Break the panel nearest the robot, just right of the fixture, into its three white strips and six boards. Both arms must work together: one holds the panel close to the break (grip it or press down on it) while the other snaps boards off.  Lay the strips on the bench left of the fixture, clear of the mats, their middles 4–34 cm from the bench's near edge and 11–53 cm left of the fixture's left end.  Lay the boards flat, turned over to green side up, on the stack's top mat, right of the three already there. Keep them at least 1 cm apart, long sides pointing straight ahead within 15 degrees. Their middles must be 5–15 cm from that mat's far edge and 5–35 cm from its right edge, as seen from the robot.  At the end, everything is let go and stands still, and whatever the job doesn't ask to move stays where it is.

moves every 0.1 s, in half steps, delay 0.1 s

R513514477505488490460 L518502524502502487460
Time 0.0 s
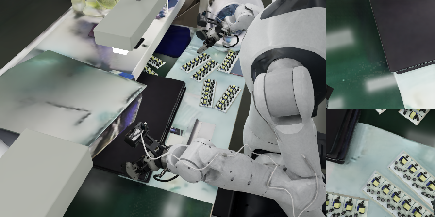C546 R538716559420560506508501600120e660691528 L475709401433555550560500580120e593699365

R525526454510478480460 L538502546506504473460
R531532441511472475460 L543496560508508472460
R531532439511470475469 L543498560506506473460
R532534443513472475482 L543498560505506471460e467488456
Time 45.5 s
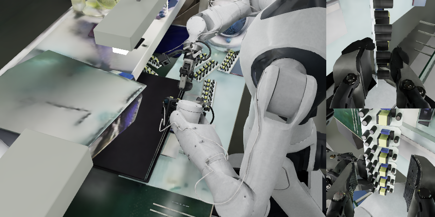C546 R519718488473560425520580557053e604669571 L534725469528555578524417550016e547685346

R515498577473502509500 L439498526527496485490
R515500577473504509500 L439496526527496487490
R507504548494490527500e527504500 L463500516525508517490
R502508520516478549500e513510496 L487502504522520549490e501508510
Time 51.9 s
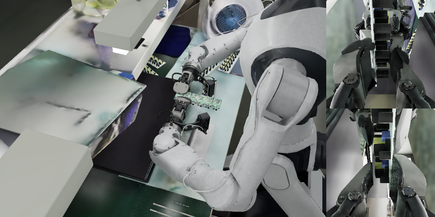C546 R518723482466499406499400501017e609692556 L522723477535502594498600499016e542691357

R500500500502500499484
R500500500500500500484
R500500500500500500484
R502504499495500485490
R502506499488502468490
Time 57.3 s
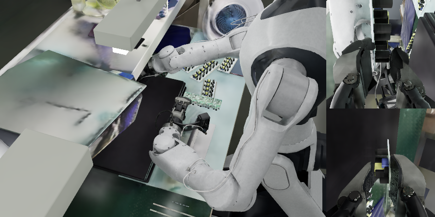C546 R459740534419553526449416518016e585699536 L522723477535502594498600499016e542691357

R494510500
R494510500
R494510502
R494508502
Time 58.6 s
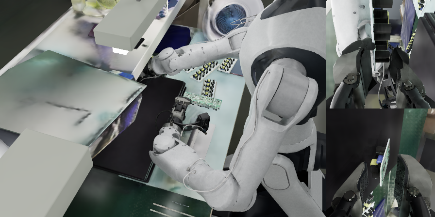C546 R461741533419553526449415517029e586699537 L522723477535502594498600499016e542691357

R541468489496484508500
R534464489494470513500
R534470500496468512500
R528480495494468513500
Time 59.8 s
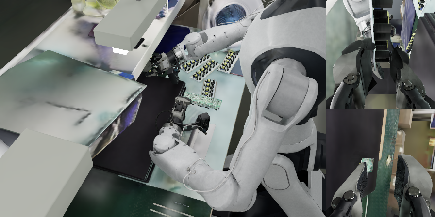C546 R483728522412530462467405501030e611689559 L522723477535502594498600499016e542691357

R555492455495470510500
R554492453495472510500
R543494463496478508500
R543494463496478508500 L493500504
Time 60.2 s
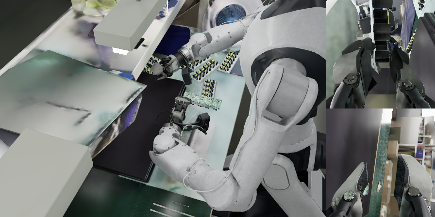C546 R494726513421521443476403498030e615686562 L522723477535502594498600499016e542691357

R550490454497474509500 L485500507
R543496463497480505500 L485498505
R544496462496478508500 L485500505498500501490
R553492455495474510500 L483500506
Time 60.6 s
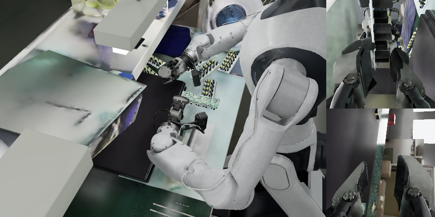C546 R502724505431514429482402497030e617685562 L520723478535502594498600499016e541691359

R544500467496480506500 L485500505
R546500468496478508500 L483500506497498499490
R555498461497474509500 L482500508
R544502469496480508500 L485498505
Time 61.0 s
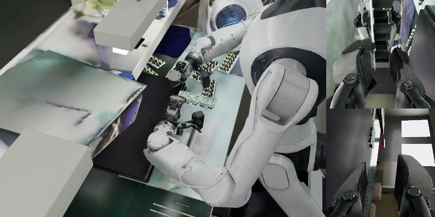C546 R514723496446507416490400498030e617686562 L517723479534503594498600498016e539691361

R544502469496480508500 L492500502
R551502462496476508500
R546502466496478506500
R523500467497486505500e498518486
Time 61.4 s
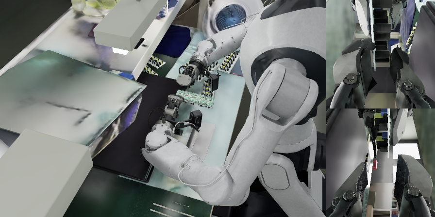C546 R523723490459502409496400500030e617687561 L516723480534503594498600498016e538692361

R508500466499492503500e496520482
R502496468497496503500
R502496474497496503500
R501496479
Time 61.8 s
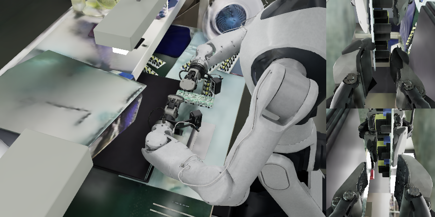C546 R524723485463500407498400501030e616689559 L516723480534503594498600498016e538692361

R502498480501496502500
R501498485
R502496487
R502496487498498501500
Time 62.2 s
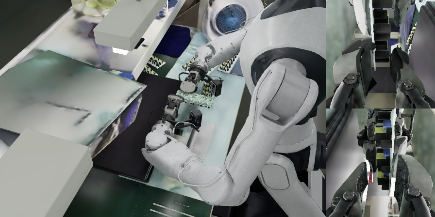C546 R525723482465500406498400501030e615691558 L516723480534503594498600498016e538692361

R501496485
R500498487498498501500
R500498494
hold
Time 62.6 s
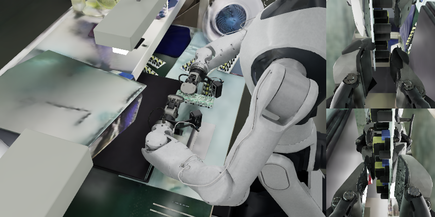C546 R525723479466499406498400502030e615691557 L516723480534503594498600498016e538692361

hold
hold
R500498500501500502470
R500500500501500502470
R500500500500500500483
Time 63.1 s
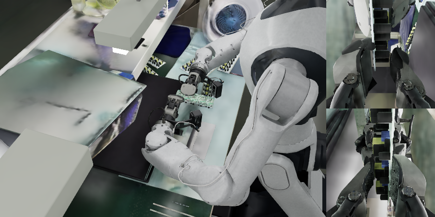C546 R525723479466499406499400502017e615692557 L516723480534503594498600498016e538692361

R500500500500500500484
R500500500500500500484
hold
L502502499495500485490
L502504499488500468490
L504504499486500465490
L504504499486500465490
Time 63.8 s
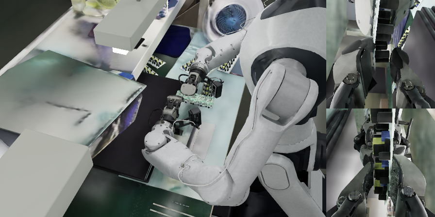C546 R525723479466498406499400502017e615692557 L516724480534503594513599492016e538692361

L506504498489502466490
R497500503 L506504498489502466490
R497500503 L473502500487492481490
L443502500487480500490
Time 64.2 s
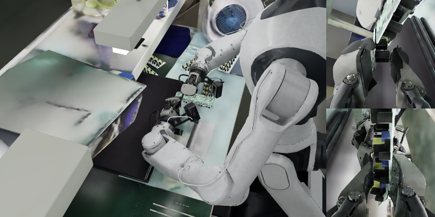C546 R525723479467499406499400502016e615692557 L515725479534504594537591483016e538691361

L434498496489478506490
L436500496488478502490
L430504498486476502490
L438502497489478504490
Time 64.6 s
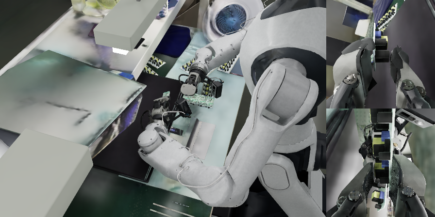C546 R525723479466499406499400502016e615692557 L501725480518513597539590481016e538690360

L439502499489478504490
L432504499487476504490
L441502498489478504490
L440502503487478504490
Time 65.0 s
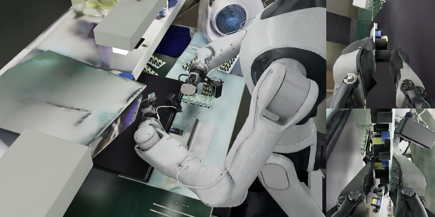C546 R525723479466499406499400502016e615692557 L486726480499523597540589479016e537689360

L432506505484476503490
L445500505490480503490
L445504505490478503490
L435512507484474503490
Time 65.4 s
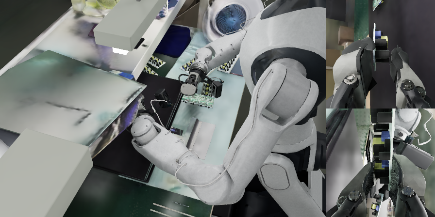C546 R525723479466499406499400502016e615692557 L475728481485531594542588478016e536690362

L448506509489480504490
L449504510489478504490
L437514514482470504490
L440510524483466506490
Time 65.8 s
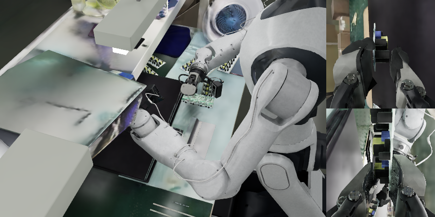C546 R525723479466499406499400502016e615692557 L460731483464542583545586476016e534692369

L450510527483466506490
L462510531482468504490
L467510534482468504490
L477510539482468504490
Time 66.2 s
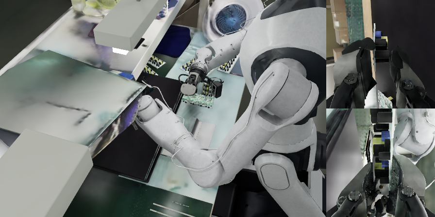C546 R525723479466499406499400502016e615692557 L451733487446550568547585476016e534695380

L485512543482468504490
L490512545482468504490
L489514544482468504490
L490522533488478502490
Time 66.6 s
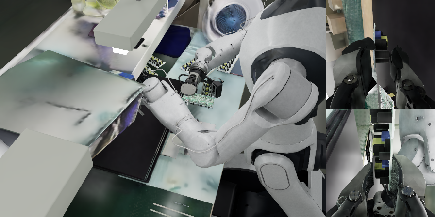C546 R525723479466499406499400502016e615692557 L447736495430555545551583477016e535697398

L492526521494490500490
L489528506494492500490
L492522507496494501490
L494516506496496501490
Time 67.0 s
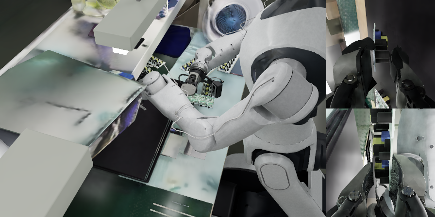C546 R525723479466499406499400502016e615692557 L445741499426557536552582478016e535695409

L495514504
L497510503498496501490
L497510503
L497510503498498501490
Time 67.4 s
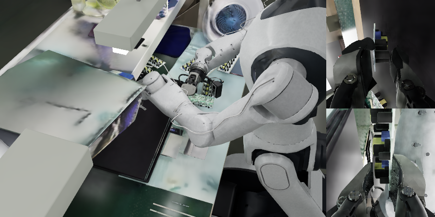C546 R525723479466499406499400502016e615692557 L444744500425557533553582478016e535694413

L494510502497496503490
L497508503
L500508500
L501506497
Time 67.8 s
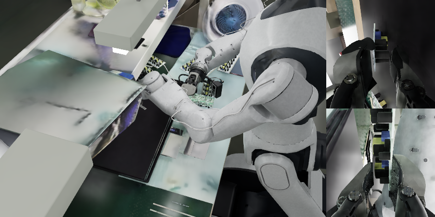C546 R525723479466499406499400502016e615692557 L443744501423556531552583478016e535693415

L501506497
L501506497
L503506497
L501504497
L501504497
L501504497
L501504497
L501504497
L501504497
L501504497
L501504497
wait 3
L502502499499500498515
L502502499499500498515
L524482490500500500512
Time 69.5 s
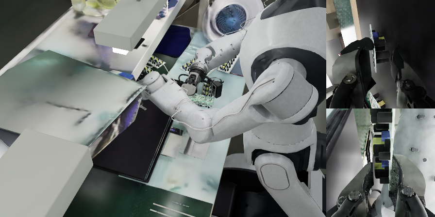C546 R525723479466499406499400502016e615692557 L444746500424558531553582477023e536693415

L544458481
L548460486
L533458479510516505500
L520454466515530508500
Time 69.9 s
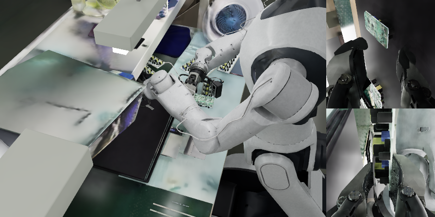C546 R525723479466499406499400502016e615692557 L453740496426557535551582476030e539698403

L511464450515534508500
L512472458515536508500
L509476457514534510500
L511476456514534510500
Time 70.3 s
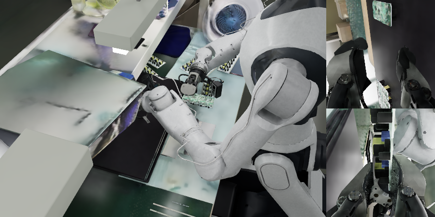C546 R525723479466499406499400502016e615692557 L455736488434550556542587473030e539699384

L517476461515534508500
L521476462515534508500
L529476467513534508500
L534478470513534508500
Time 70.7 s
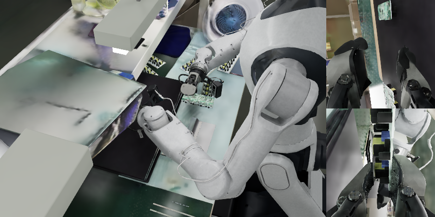C546 R525723479466499406499400502016e615692557 L461732480449540577531591473030e538693366

L546476479515534508500
L550480479513534508500
L561480486513534508500
L566480489513532508500
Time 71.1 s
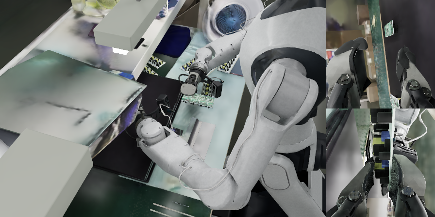C546 R525723479466499406499400502016e615692557 L473728475471527592518596477030e538688356

L543488496508520504500
R490500503 L544488498508520504500
R481500506 L561480499513528506500
R483500506 L545488496508522506500
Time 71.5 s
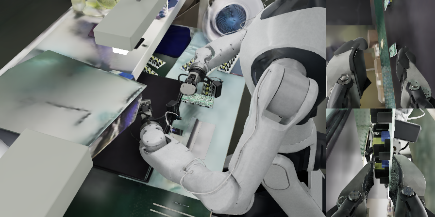C546 R524723480467499406499400502016e614692557 L483726474486521597513597481030e539686353

R484500507 L545490496508520506500
R480502509 L562484497513528506500
R481500506 L547490497508522504500
R483500506 L546492498508520506500
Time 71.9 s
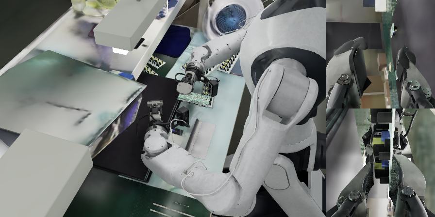C546 R520723481466499406499400502016e611692556 L496725472503514599507599486030e540686351

R481500506502502499490 L562488497513528508500
R481500506 L552494498510522505500
R490500503 L551494500508520504500
L561492501510524505500
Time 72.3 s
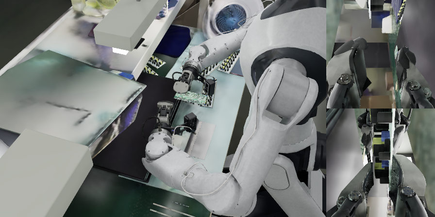C546 R518723482466500406499400501016e610692556 L506724470518508598502600491030e540686352

L556494503510522505500
L539494517508514504500
L528492527505510503500
L524490528505508503500
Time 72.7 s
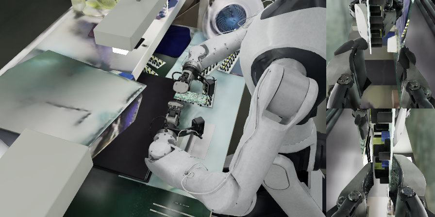C546 R518723482466500406499400501017e610693556 L517724472531504595499600496030e540687353

L516490524505506503500
L513490519503504503500
L509490516503504503500
L509490516503504503500
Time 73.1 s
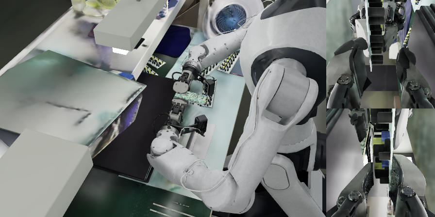C546 R518723482466500406499400501017e610693556 L520724474533503594498600497030e540689355

L509490516
L509490514503504503500
L509488514
L506490513
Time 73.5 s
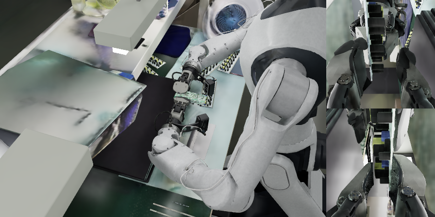C546 R518723482466500406499400501017e610693556 L522724476535503594498600498030e540689356

L503490510
L501490508
L500490506
L500490506
L500490506
L500492506
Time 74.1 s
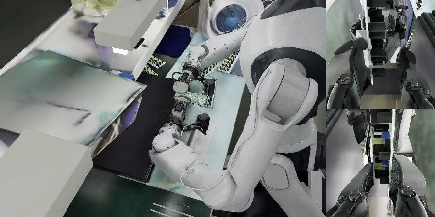C546 R518723482466500406499400501017e610693556 L522724477535503594497600498030e540690357

L497494505
L499496503
hold
hold
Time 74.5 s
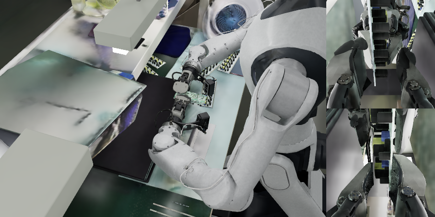C546 R518723482466500406499400501017e610693556 L522723478535503593497600498030e539690357

hold
L500498500502500499470
L500498500502500499470
L500500500500500500483
L500500500500500500485
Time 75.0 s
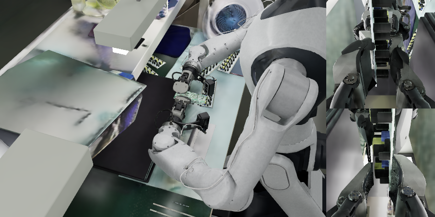C546 R518723482466500406499400501017e610693556 L522723478535502593497600499016e539690357

L500500500500500500485
L500500500500500500485
R500502500493500485490
R502504499488500468490
R504506499486500465490
R504506499486500465490
R506506498486498465490
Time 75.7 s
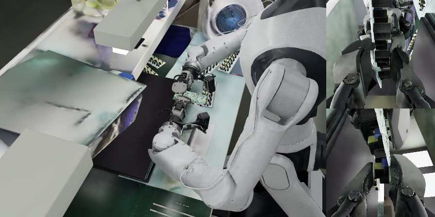C546 R517723482464499407478403509016e610693555 L523723478536502593497600499016e539690357

R505506496487498466490
R480504517499510479490
R457502537510520491490
R454498545511520494490
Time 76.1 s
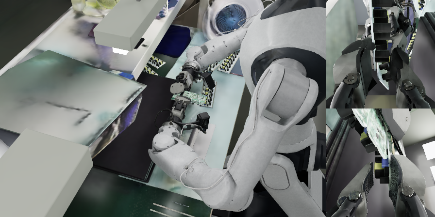C546 R515725484460503408459410515016e610692556 L522723478535502594497600499016e539690357

R454498545511522494490
R448498546513524494490
R454498540511520496490
R452498541511522496490
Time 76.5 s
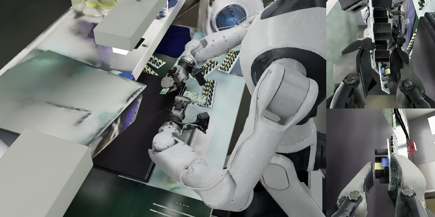C546 R504725493446512417458411515016e610690558 L522723478535502594497600499016e539690357

R445502545513524494490
R452500539511520496490
R449500538511522496490
R445504539513524494490
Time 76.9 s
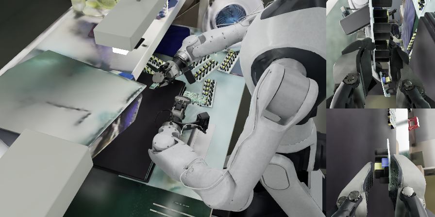C546 R494726502433522429456411514016e609690558 L522723478535502594497600499016e539690357

R452500533510520497490
R449502531510522497490e484514484
R443510538513526494490
R453504530509520495490
